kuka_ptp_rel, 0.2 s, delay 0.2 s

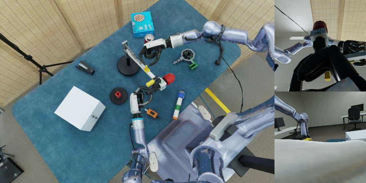R joints 51 -88 61 -61 -31 -29 -7, 472 2 256, -44 90 8, 88 44 -17, 24, tips -22 95 111, -42 113 138, -31 76 72, -48 78 65, -63 79 55. L joints -34 -105 -8 -65 95 69 -68, 378 59 162, -12 -94 33, 99 -9 9, 26, tips 10 94 114, 31 115 139, 28 79 84, 44 75 72, 59 76 62. Camera 242 261 920, 22 -19 -96, -65 -76 0

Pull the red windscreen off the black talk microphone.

R: PTP_REL {A1 -8.37, A2 6.17, A3 -7.21, A4 -20.51, A5 -3.07, A6 20.40, A7 2.83}
R: GRIP(59.6)
R: SET_thumb({thumb_x -2.2, thumb_y -3.2, thumb_z 5.2})
R: SET_index({index_x -0.3, index_y 7.0, index_z 1.5})
L: GRIP(0.2)
